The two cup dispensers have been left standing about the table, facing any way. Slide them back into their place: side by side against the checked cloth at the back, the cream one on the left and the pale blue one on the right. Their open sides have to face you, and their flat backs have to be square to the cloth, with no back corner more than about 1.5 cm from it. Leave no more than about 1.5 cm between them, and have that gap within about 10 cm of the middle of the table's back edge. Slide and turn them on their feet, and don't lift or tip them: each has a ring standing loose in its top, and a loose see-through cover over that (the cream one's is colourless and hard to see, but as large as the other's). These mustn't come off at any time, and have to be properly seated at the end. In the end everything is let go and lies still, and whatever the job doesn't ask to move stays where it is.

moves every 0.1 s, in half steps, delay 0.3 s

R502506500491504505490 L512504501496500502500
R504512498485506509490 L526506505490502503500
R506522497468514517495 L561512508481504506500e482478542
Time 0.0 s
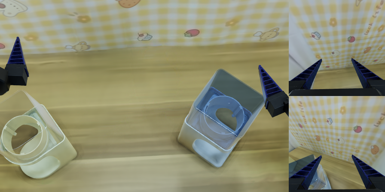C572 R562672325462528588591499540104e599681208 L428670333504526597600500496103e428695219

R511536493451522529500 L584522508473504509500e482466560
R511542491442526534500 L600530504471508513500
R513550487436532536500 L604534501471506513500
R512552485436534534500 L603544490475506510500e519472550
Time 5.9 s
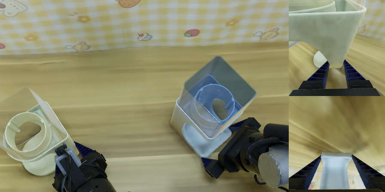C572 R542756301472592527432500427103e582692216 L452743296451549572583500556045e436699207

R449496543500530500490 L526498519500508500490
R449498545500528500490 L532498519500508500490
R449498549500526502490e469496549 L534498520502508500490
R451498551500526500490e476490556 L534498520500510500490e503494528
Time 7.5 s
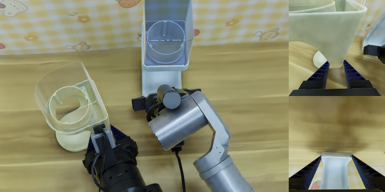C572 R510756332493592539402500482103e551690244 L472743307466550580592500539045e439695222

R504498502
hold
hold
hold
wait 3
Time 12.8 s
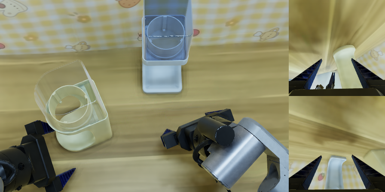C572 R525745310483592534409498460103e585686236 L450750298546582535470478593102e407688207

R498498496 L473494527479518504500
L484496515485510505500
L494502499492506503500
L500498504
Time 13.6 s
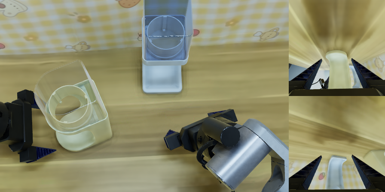C572 R526744310483592535409498459103e586686235 L442749307551586507486500599103e410674239

L508504499
L512510497
L522522498500498500500
L526532499
L528530499
L524526502
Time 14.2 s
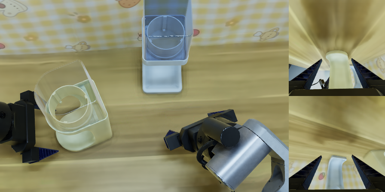C572 R526744310483592535409498459103e586686235 L444751307551586507487500599103e411675239

L520514504
L514504503
L504500502500498500478
L502500502502498500478
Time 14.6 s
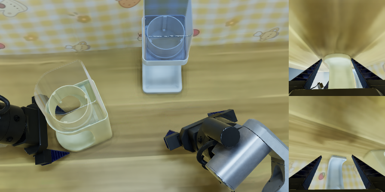C572 R526744310483592535409498459103e586686235 L450756306551586507486500599103e415677240

L502500502502500500487
L500500502500500500487
L498500502500500500487
hold
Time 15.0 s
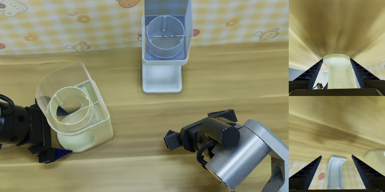C572 R526744310483592535409498459103e586686235 L451757307551586507486500599094e415677240

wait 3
L501498506500496500490
L505496511
L512496521500490500490
L519496532500484500490
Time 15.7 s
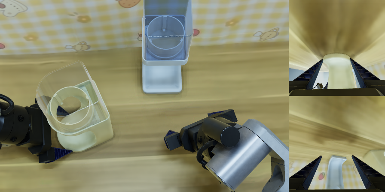C572 R526744310483592535409498459103e586686235 L451757307551586507485500599094e415677240

L528496539502478500490
L532496545502474500490
L536496544500470498490
L536496544500466498490
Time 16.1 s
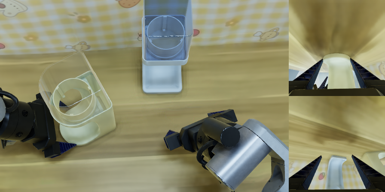C572 R526744310483592535409498459103e586686235 L453757312549586512475500597094e417678241

L536496538502464498490
L537494534502462498490
L537494528502462498490
L538496524502460498490
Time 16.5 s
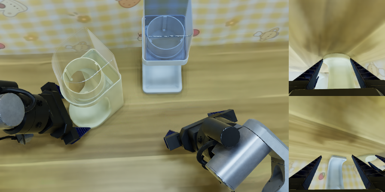C572 R526744310483592535409498459103e586686235 L459757321544586524452500588094e421680240

L538496522502460500490
L538494520502460500490
L538496518502460498490
L539496516502460498490
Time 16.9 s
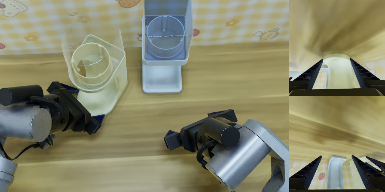C572 R526744310483592535409498459103e586686235 L465757327534586537427500568094e425685236

L541496516500462498490
L542498518500464498490e541496516
L536498520500472498490e527486527
L532498521502484502490
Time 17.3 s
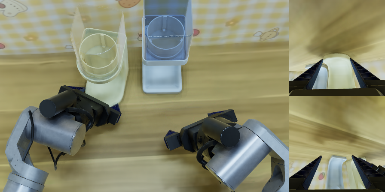C572 R526744310483592535409498459103e586686235 L471756331520586547409499541094e434688234

L526498517500492500490
L519498512
L507498509e492488515
L504498502e487492511
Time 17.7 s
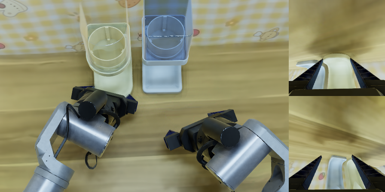C572 R526744310483592535409498459103e586686235 L478756335512586550403499524094e441687238

hold
hold
hold
hold
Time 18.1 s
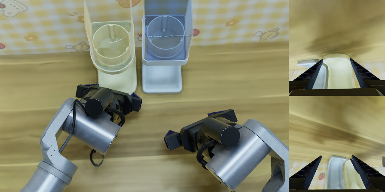C572 R526744310483592535409498459103e586686235 L480757336512586549403500524094e442685240

L503498506
L507498511
L511498511
L513500509e498482520
L511500509e494480521
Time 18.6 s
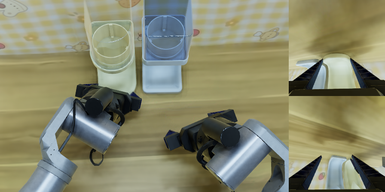C572 R526744310483592535409498459103e586686235 L479757337511586549403500523094e442684241

L503500510
L501498508
L501498506
L500500500
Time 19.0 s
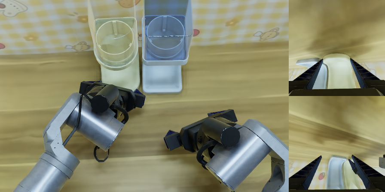C572 R526744310483592535409498459103e586686235 L482756339512586550403500523094e442681244

hold
hold
hold
hold
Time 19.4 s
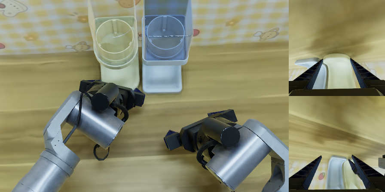C572 R526744310483592535409498459103e586686235 L481757339512586549403500523094e442681245

L500500500500500500514
hold
hold
L500502500498500500496
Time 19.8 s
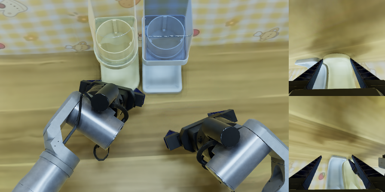C572 R526744310483592535409498459103e586686235 L481756339512586549403500523095e442681245

L500500500498500500495
hold
hold
hold
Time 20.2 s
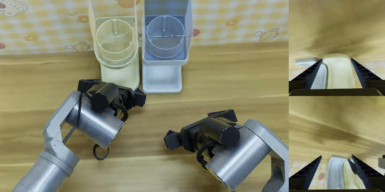C572 R526744310483592535409498459103e586686235 L481756339512586549403500524100e442681245

hold
L499500494
L497498488
L485484466
L479470446500502502500
L465452432500514500505e400514456
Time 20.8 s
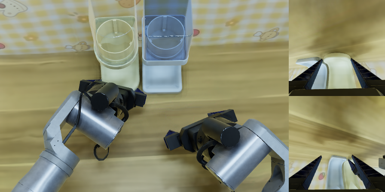C572 R526744310483592535409498459103e586686235 L482756339512586549403501524098e441681244

L451436429500524496505e380500454
L440448442502524498500
L453462451500522496500
L463478468498514498500
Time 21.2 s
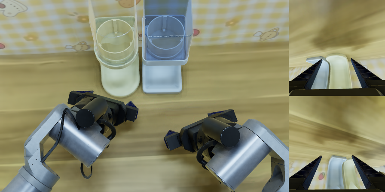C572 R526744310483592535409498459103e586686235 L475748327516587547404501529101e427685237

L474486481500508500500
L491494489
L494500497
hold
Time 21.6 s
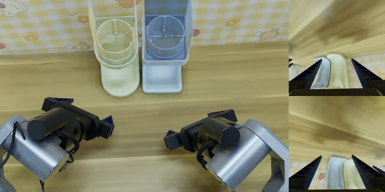C572 R526744310483592535409498459103e586686235 L466741318523587544409503542102e412682230

hold
hold
hold
hold
